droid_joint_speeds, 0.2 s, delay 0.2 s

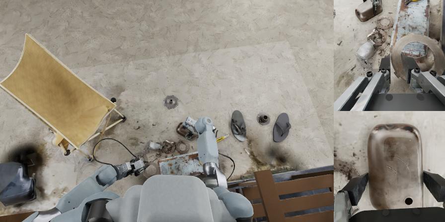R joints -45 90 27 54 -65 -21 -63, 469 -128 12, 11 22 -97, 89 -45 0, 88. L joints 96 -32 -9 -117 -12 15 22, 220 123 201, 29 -61 -74, -91 -42 0, 19. Camera 74 23 1561, 33 0 -94, 3 -100 1

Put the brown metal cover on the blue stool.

[-0.10, -0.03, -0.05, 0.42, -0.07, -0.16, -0.32, 0.54, 0.00, 0.00, 0.00, 0.00, 0.00, 0.00, 0.00, 1.00]
